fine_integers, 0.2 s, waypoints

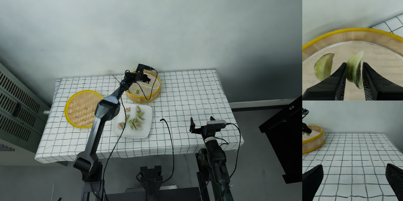R 179 -295 158, 96 -2 -27, -2 -100 1, 99. L 592 -6 63, 61 -33 -71, -48 -88 0, 23. Camera -176 -9 916, 55 -3 -83, -8 -100 -2
17919,-29452,15789,24839,-120,18833,9940,59203,-645,6275,26633,-6723,10845,2274

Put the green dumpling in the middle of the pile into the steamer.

17921,-29453,15797,24835,-116,18834,9940,59652,-681,6946,26484,-6415,11279,1901
